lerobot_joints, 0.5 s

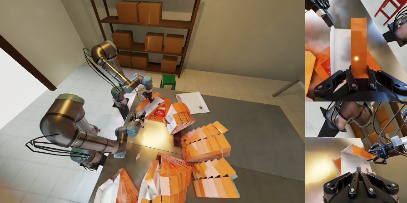R joints 104 -77 135 -170 -36 52, 356 140 148, 2 84 -54, 43 48 76, 0. L joints 69 -105 133 -118 -90 -78, 362 317 132, 0 0 -100, -85 53 0, 51. Camera 543 -343 1016, -13 59 -79, 98 21 0
{"right_j1.pos": 103.8, "right_j2.pos": -77.0, "right_j3.pos": 134.9, "right_j4.pos": -170.0, "right_j5.pos": -36.2, "right_j6.pos": 51.6, "right_grip.pos": 1, "left_j1.pos": 69.2, "left_j2.pos": -104.7, "left_j3.pos": 133.1, "left_j4.pos": -118.3, "left_j5.pos": -90.0, "left_j6.pos": -78.3, "left_grip.pos": 58}

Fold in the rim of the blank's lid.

{"right_j1.pos": 102.8, "right_j2.pos": -76.3, "right_j3.pos": 139.1, "right_j4.pos": -182.9, "right_j5.pos": -34.7, "right_j6.pos": 46.8, "right_grip.pos": 0, "left_j1.pos": 69.2, "left_j2.pos": -104.4, "left_j3.pos": 133.6, "left_j4.pos": -119.2, "left_j5.pos": -90.0, "left_j6.pos": -90.3, "left_grip.pos": 12}
